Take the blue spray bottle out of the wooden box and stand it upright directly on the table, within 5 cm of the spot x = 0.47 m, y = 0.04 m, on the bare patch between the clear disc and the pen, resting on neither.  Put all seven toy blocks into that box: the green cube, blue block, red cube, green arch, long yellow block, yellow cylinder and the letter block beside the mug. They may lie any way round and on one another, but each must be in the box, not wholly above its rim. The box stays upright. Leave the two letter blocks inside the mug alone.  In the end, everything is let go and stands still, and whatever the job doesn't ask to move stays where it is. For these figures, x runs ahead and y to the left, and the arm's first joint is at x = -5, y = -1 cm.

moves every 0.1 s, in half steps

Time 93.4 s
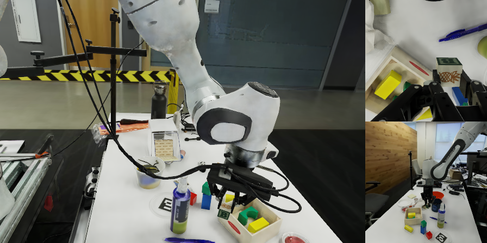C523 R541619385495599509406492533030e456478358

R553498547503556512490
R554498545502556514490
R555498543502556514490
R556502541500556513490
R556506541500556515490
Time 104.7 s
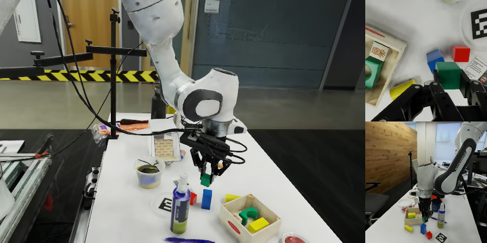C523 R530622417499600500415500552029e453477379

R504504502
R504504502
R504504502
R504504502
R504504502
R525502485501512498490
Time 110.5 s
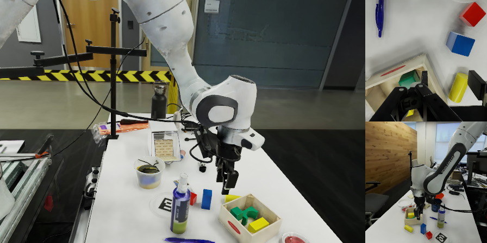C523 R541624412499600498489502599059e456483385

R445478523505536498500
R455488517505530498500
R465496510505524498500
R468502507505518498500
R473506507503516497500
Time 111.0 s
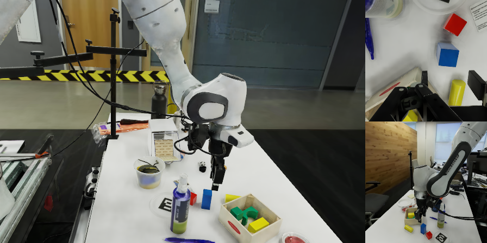C523 R535625415498600498505502600059e453481388

R474506508503514497500
R476506509504514495500
R478508510506512496500
R481506507505510498500
R485504504505508498500
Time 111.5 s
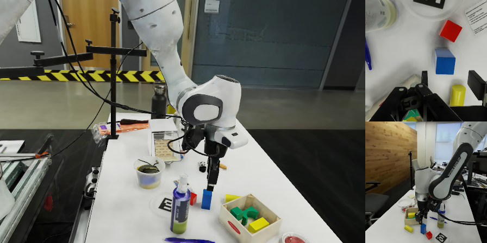C523 R533626417499600498511502599059e453481390

R490500502503506497500
R493500501503504497500
R493500501503504497500
R492500503503504497500
R491500500
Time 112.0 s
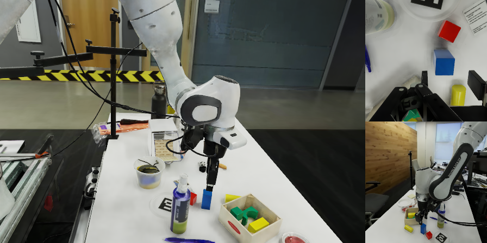C523 R533627417499600499513502599059e452481390

R493498501
R494496499
R496492498
R498492499
R498492499
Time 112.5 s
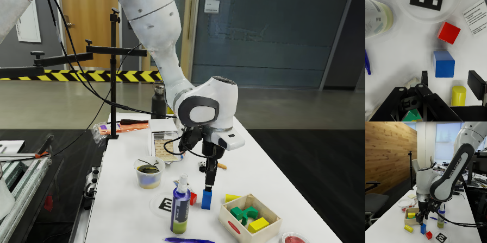C523 R532627417500600499514501599059e452481390

R498494499
R498496499
hold
hold
hold
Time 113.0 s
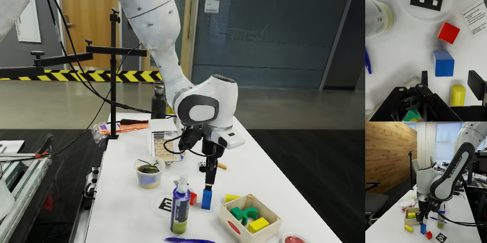C523 R532626417500600499514501599059e451480390

hold
hold
R509528504
R519554507
R521570507
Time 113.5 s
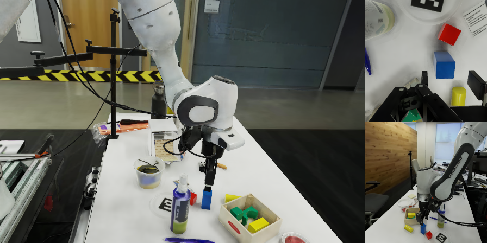C523 R531628417499600499513501599059e452481391

R523582508
R522576510
R518564508
R517544510
R519530511
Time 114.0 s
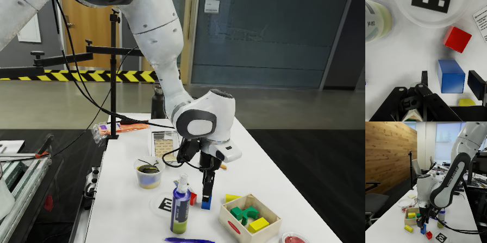C523 R531637416499600498513502599059e456487392

R520520514
R520516514
R520518514503500497460
R518520513503500497460
R516520509503500499460
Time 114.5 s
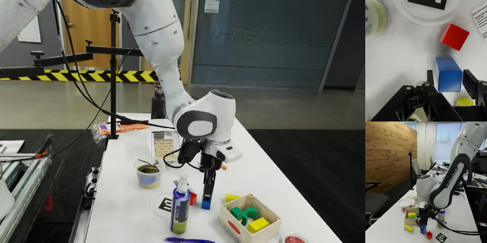C523 R532638417500600499513501599041e456488393

R511516505503500499460
R497494501502500501465
R481476498500500500470
R479440502500500500470
R481404507500500500470
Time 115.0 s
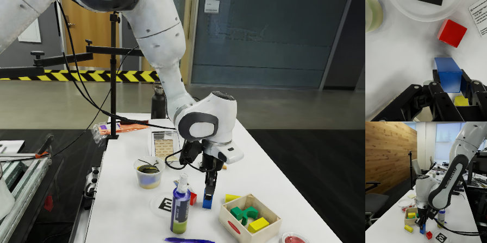C523 R534637418501600500513500599031e456488392

R484372506
R479352502
R472382494
R466420487496500505490
R460456482493500506490
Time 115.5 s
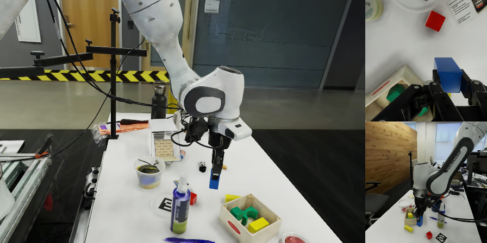C523 R537620421502600503513497599031e451479390

R461480480493500506490
R464486482494500504490
R468484483494500504490
R475480487
R482478492
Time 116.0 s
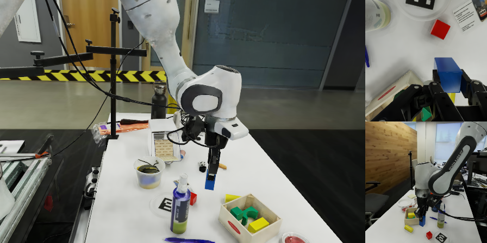C523 R533619420500600501512499599031e449477390

R490482493
R495492496
hold
R503506499
R505508503
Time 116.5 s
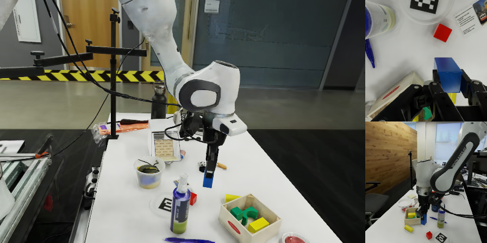C523 R531617419499600500512500599031e447475389

R505506503
R507506503
R507506503
R507506503
R507506503
R507506503
R526500481500486500490
R546494462500474500490
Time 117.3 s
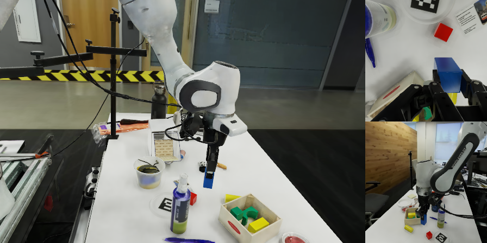C523 R532617418500600499511501599031e448475388

R562486441500462500490
R570484429502456501490
R558486441504462502490
R555486446503460503490
R556486449503456503490
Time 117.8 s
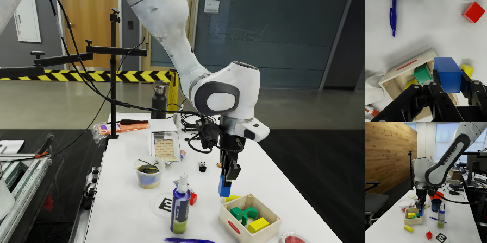C523 R543614405501600498490502599031e452477383

R549490461503460503490
R556488455503458503490
R560488451503456503490
R557490458503460503490
R561504453504460502490
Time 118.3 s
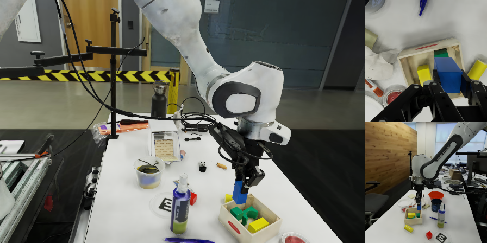C523 R552612396500600498469502595031e455479378

R565516450504458502490
R557522458504462502490
R544550472503470503490
R531572486504478502490
R521588497504484502490
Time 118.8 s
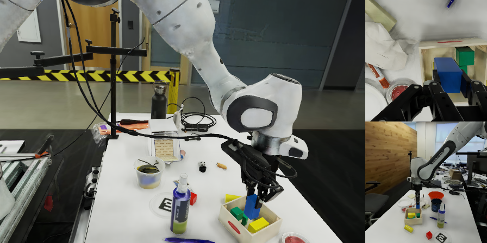C523 R560618387499600498453501588031e461487374

R518574504502488501490
R517566506503490497490
R517556506503492497490
R514548504504492495490
R512542503504492495490
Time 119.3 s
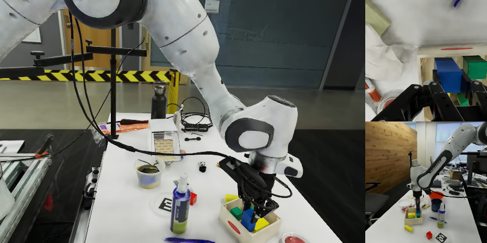C523 R559630387498600498451501587031e466495374

R511536505504492495490
R512530503503494497490
R512524503503494497490
R512522503503494497490
R512520503504494495490
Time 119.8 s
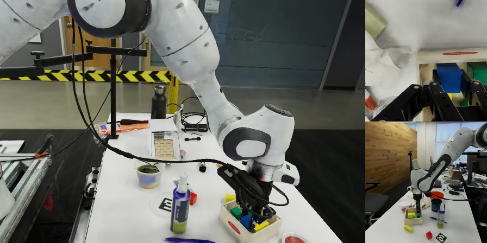C523 R559635387498600498451501587031e467498375

R512514503504494495490
R512508503504494495490
R512504503503494497490
R512500503503494497490
R512506503503494497490
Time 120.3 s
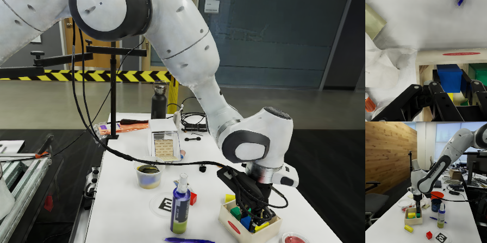C523 R559637387498600498451501587031e467499375

R512512503503494497490
R509512504503494497514
R507510503503496497509
R507506503503496497509
R507502503
